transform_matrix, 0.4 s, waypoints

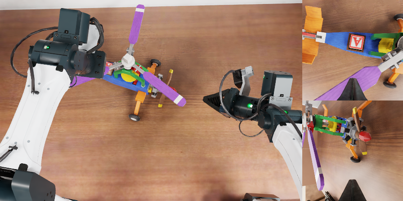R 301 -140 173, 42 76 -49, 0 -54 -84, 0. L 393 172 224, 42 -8 -90, -19 -98 -1, 0. Camera 24 20 904, 36 0 -93, -3 -100 -1
right matrix: 0.908 -0.002 0.420 0.301 -0.354 -0.543 0.762 -0.140 0.226 -0.840 -0.493 0.173; gripper: 0.000
left matrix: 0.887 -0.190 0.420 0.393 -0.174 -0.982 -0.076 0.172 0.427 -0.005 -0.904 0.224; gripper: 0.000

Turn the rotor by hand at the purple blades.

right matrix: 0.908 -0.003 0.419 0.301 -0.354 -0.541 0.763 -0.140 0.225 -0.841 -0.493 0.173
left matrix: 0.892 -0.172 0.417 0.415 -0.158 -0.985 -0.069 0.175 0.423 -0.005 -0.906 0.230
